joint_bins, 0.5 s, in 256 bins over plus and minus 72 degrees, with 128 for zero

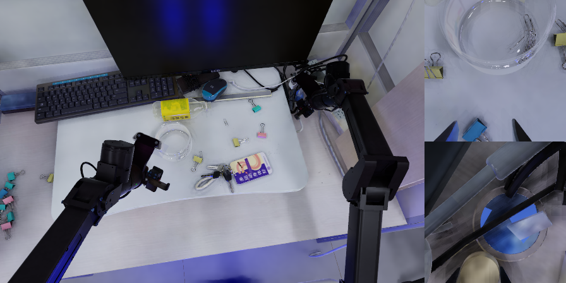R joints -10 151 138 -53 -15 -39, 594 -367 15, 40 20 -89, 52 -85 5, 29. L joints -22 97 75 -34 5 9, 399 133 126, 47 -28 -84, -53 -85 -1, 43. Camera 151 -3 814, 40 -5 -92, -13 -99 0

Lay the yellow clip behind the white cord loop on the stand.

128 119 115 131 132 118 65 109 127 119 144 112 107 127
